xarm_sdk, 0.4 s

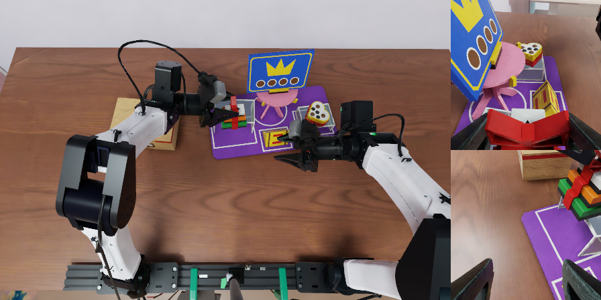R 309 -110 161, 18 85 -50, 98 -22 -1, 49. L 427 12 168, 13 -95 -27, -99 -14 1, 50. Camera 67 36 793, 35 -1 -94, 0 -100 1
right.set_servo_cartesian([308.8, -110.4, 160.7, -178.9, -60.2, 76.4])
right.set_gripper_position(443)
left.set_servo_cartesian([427.3, 11.7, 168.2, 178.3, -74.5, -80.4])
left.set_gripper_position(445)

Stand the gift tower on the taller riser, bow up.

right.set_servo_cartesian([317.6, -106.0, 153.2, -179.7, -60.9, 68.7])
right.set_gripper_position(426)
left.set_servo_cartesian([428.0, 12.4, 183.4, 179.6, -74.5, -81.6])
left.set_gripper_position(72)
